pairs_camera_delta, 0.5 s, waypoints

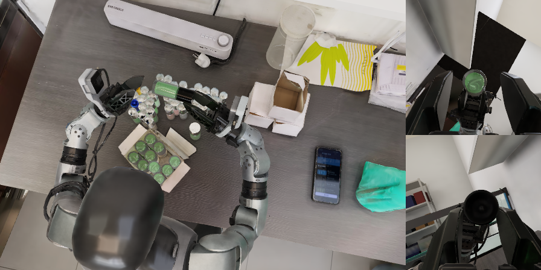R -27 -77 720, -77 -53 -34, 28 -77 57, 29. L -144 -108 725, 73 -35 -58, -22 69 -69, 45. Camera 975, 0 -23 -97

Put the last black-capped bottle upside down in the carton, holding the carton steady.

R: position x=-3 y=+2 z=-5 rotation rx=+0.9 ry=-0.6 rz=-0.9 grip=-20 | L: position x=+1 y=+2 z=-4 rotation rx=+0.1 ry=+0.8 rz=+0.7 grip=+1
